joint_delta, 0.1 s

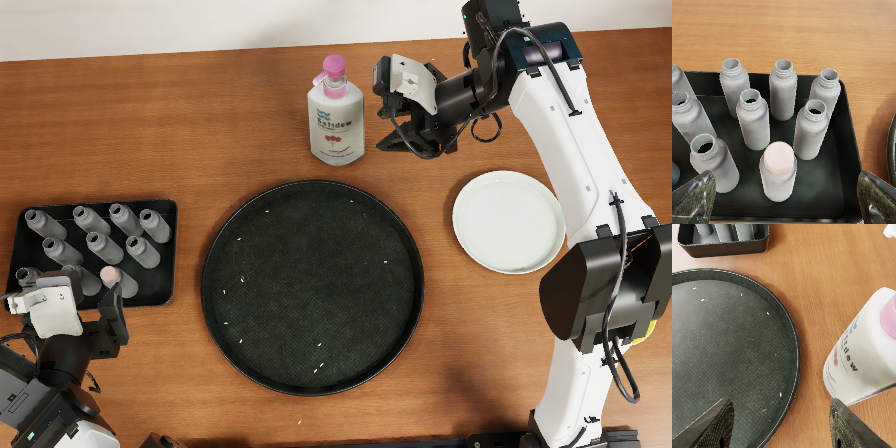R joints 9 119 117 -73 -47 -68, 420 -57 237, 7 76 -65, 99 -10 -1, 47. L joints 50 47 22 -16 42 28, 241 359 151, 88 0 -47, 2 -100 3, 69. Camera 24 20 891, 37 0 -93, -5 -100 -2

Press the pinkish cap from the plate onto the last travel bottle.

R500500500500500500501 L507504522490510508501
